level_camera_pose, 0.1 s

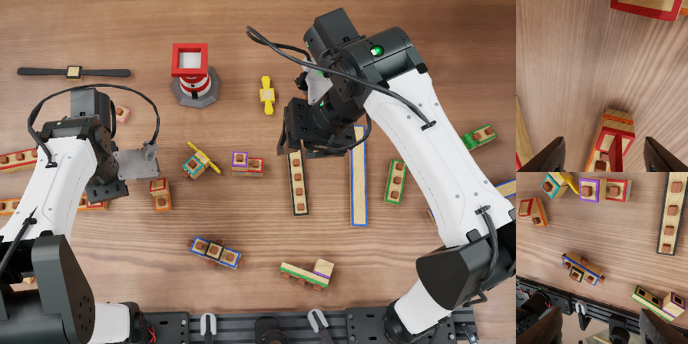R 67 651 254, -39 91 -13, 92 40 0, 48. L -280 807 243, -16 99 3, 29 7 -95, 49. Camera 885, 1 95 31, 100 -1 0
R517663313461591487592540500048 L430702311484599503529507405049

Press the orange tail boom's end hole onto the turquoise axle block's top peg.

R517663314461591487592540500049 L422700306474597498507500400050
